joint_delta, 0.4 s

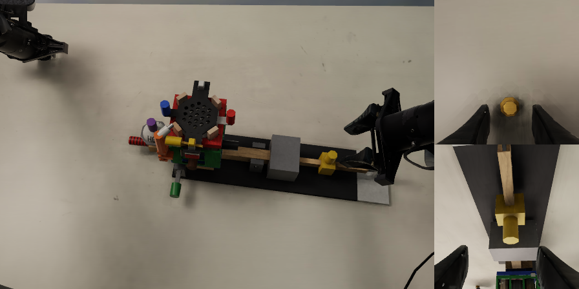R joints -8 93 -47 43 55 69, 287 -216 109, 15 53 -84, -96 27 0, 59. L joints 13 137 -106 -18 37 31, 561 387 26, 48 -5 -87, -10 -100 1, 37. Camera -4 23 705, 44 -2 -90, -1 -100 1

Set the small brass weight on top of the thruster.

R436431621703421606501 L496514481501498495483
